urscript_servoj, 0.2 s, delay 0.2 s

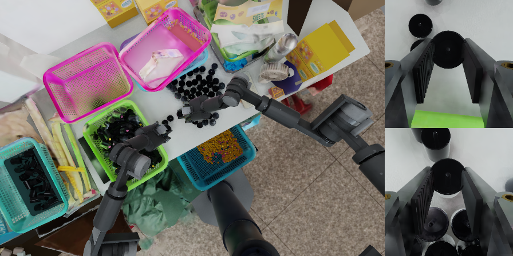R joints -35 84 38 -52 62 65 -39, 626 -19 52, 20 49 -85, 93 -37 1, 25. L joints -138 -90 147 -71 -48 80 27, 592 66 88, 7 -36 -93, -98 -17 0, 25. Camera 513 -21 975, 4 -1 -100, -47 -88 0
servoj([-0.6101, 1.4634, 0.6696, -0.9093, 1.0762, 1.1303, -0.6822]) # right
rq_move(170) # right
servoj([-2.4039, -1.5780, 2.5571, -1.2313, -0.8420, 1.3935, 0.4717]) # left
rq_move(170) # left

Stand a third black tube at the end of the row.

servoj([-0.5443, 1.5359, 0.7297, -0.6901, 1.1549, 1.1685, -0.9584]) # right
rq_move(182) # right
rq_move(182) # left
